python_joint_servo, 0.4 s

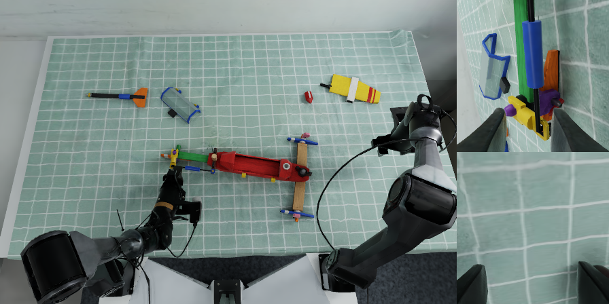R joints -26 108 -78 -10 61 -20, 322 -489 85, -2 -16 -99, -1 -99 16, 54. L joints -59 87 -17 -65 -47 115, 264 140 78, 85 -11 -51, -50 14 -86, 27. Camera 6 0 928, 36 -1 -93, -2 -100 0
right.servo_j([-0.449, 1.890, -1.361, -0.182, 1.066, -0.346])
right.gripper.move(0.054)
left.servo_j([-1.026, 1.526, -0.288, -1.128, -0.827, 2.012])
left.gripper.move(0.027)

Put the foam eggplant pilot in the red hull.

right.servo_j([-0.564, 1.874, -1.317, -0.258, 1.048, -0.498])
right.gripper.move(0.055)
